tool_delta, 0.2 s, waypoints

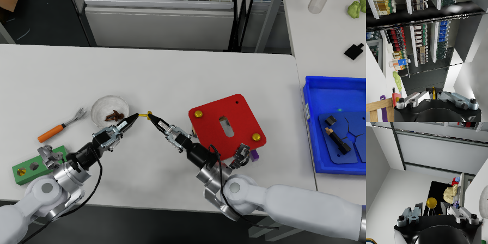R -76 663 347, -79 -17 60, -1 96 26, 38. L -119 661 353, 76 -18 63, -2 -96 -26, 5. Camera 896, 0 89 45, 100 0 0

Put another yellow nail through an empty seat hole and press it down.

R501501508499501501462 L500500500500500500495
